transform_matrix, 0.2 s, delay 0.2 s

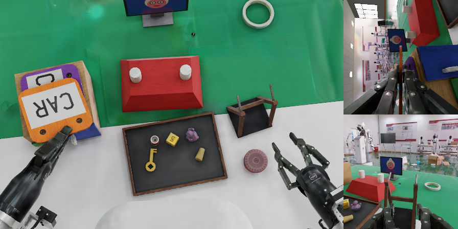R 345 -308 124, 89 38 -26, 39 -92 0, 46. L 417 227 189, 80 -55 -24, -21 13 -97, 5. Camera 139 1 1314, 25 -3 -97, -11 -99 0
right matrix: 0.244 0.392 0.887 0.345 0.100 -0.920 0.379 -0.308 0.965 -0.004 -0.264 0.124; gripper: 0.046
left matrix: -0.568 -0.208 0.797 0.417 -0.823 0.128 -0.553 0.227 0.013 -0.970 -0.244 0.189; gripper: 0.005

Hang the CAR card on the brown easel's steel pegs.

right matrix: 0.244 0.393 0.887 0.345 0.101 -0.920 0.379 -0.308 0.965 -0.003 -0.264 0.124; gripper: 0.048
left matrix: -0.575 -0.318 0.754 0.432 -0.803 0.046 -0.594 0.162 0.154 -0.947 -0.281 0.231; gripper: 0.000
